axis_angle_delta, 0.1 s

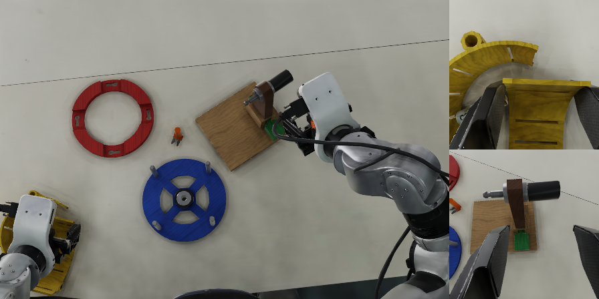R 348 -131 150, 69 33 -65, 45 -89 1, 51. L 220 249 37, 59 -16 -79, -26 -97 1, 54. Camera 87 -5 919, 26 -2 -97, -6 -100 0

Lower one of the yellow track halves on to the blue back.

right position: 0.0 0.0 0.0; rotation: 0.62 0.36 -0.70 0.1; gripper: 5.1
left position: 0.0 0.0 0.0; rotation: 0.26 -0.90 0.34 0.1; gripper: 1.2
